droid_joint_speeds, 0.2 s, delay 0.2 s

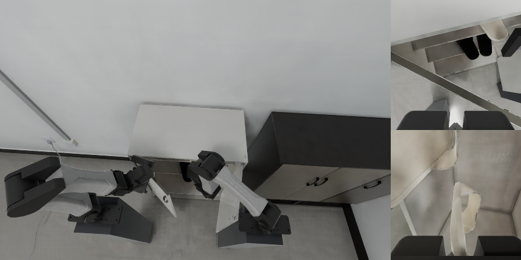R joints 54 170 58 73 62 -57, 327 -174 -145, 93 -23 -30, 30 -3 95, 7. L joints -57 81 17 -3 -18 -38, 135 175 -14, 47 -16 -87, -28 -96 3, 0. Camera -112 -47 908, 52 1 -85, 5 -100 2

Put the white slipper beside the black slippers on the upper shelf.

[-0.09, 0.18, 0.13, 0.23, -0.08, -0.13, 1.00, 0.01, 0.00, 0.01, 0.00, 0.00, 0.01, 1.00]
